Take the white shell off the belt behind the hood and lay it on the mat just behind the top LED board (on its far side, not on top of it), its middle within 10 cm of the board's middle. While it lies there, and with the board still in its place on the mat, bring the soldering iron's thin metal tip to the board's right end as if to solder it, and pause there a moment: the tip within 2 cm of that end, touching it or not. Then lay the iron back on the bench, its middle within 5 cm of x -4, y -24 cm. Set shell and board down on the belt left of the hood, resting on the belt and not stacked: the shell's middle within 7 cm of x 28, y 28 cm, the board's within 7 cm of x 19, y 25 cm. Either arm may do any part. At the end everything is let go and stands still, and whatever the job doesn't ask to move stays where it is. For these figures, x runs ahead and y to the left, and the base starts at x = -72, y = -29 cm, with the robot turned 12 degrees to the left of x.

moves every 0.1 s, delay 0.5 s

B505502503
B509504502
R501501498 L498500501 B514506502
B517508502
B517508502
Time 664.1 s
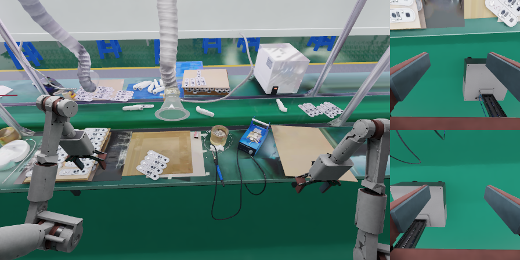C544 R602660330500600500600500500079e612644274 L399655354502600501600498500079e392636292 E500545

B518508501
B517508501
B518508501
B518508501
B518508502
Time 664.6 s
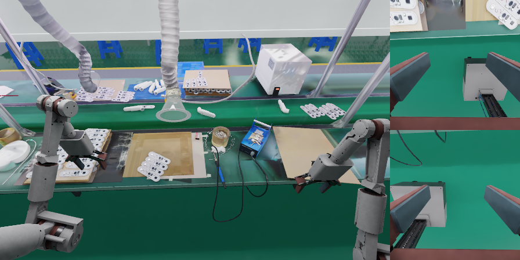C544 R601661333500600500600500500079e611645276 L398657356502600501600498500079e391637294 E500545

B518508502
B517509502
B517509502
B517509501
B518508501
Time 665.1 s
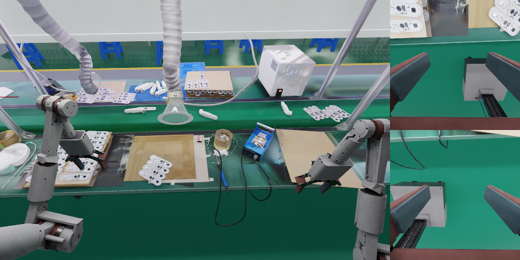C544 R600659332500600500600500501079e611643276 L397655353502600501600498501079e390635291 E500545

B518508501
B518508502
B518508502
B518508501
B517508501
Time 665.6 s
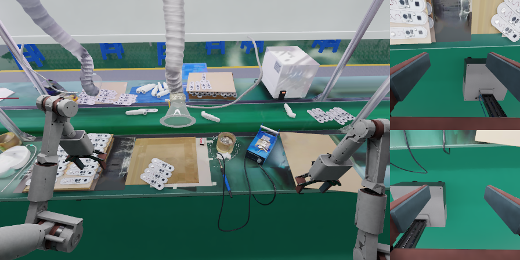C544 R606666330500600500600500500079e616649273 L403661352502600501600498500079e396642290 E500545

B517508501
B517508502
B518508502
B518508502
B518508502
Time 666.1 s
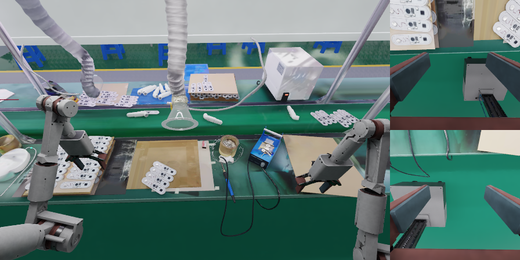C545 R602660332500600500600500500079e612644276 L399656355502600501600498500079e392636293 E500545

B518509501
B518509501
B517509501
B517508502
B517508502
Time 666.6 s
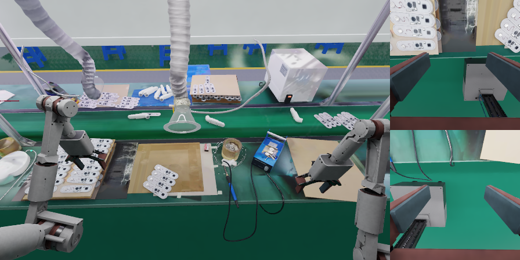C544 R604660330500600500600500500079e614644273 L400656352502600501600498500079e393636290 E500545

B518508502
B518508502
B518508501
B518508501
B518508501
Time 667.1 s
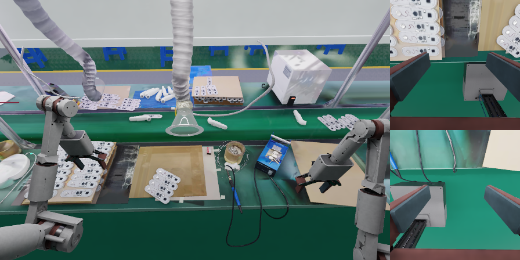C545 R601662332500600500600500501079e612646276 L398658354502600501600498501079e391638292 E500545

B518508501
B518508502
B517508502
B517508502
B517509502
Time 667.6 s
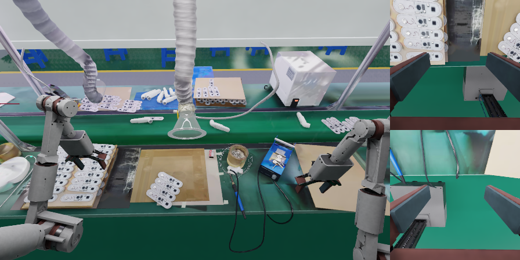C543 R605659333500600500600500501079e616643277 L402654355502600501600498501079e395635293 E500545

B518509501
B518509501
B518508501
B518508502
B517508502
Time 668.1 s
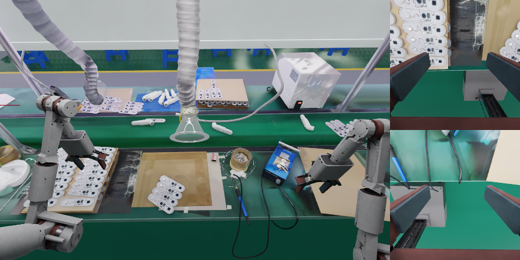C545 R601661330500600500600500499079e611645273 L398657355502600501600498499079e391638293 E500545

B517508502
B517508501
B518508501
B518508501
B518508502
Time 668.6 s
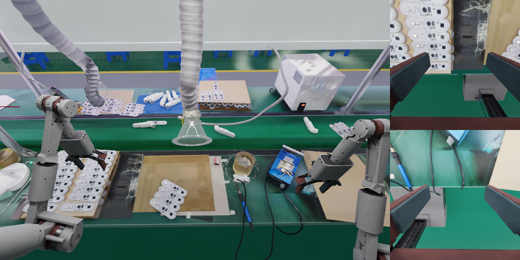C544 R603663333500600500600500500079e613647277 L400658356502600501600498500079e393639294 E500545

B518508502
B518508502
B518508502
B518509501
B517509501
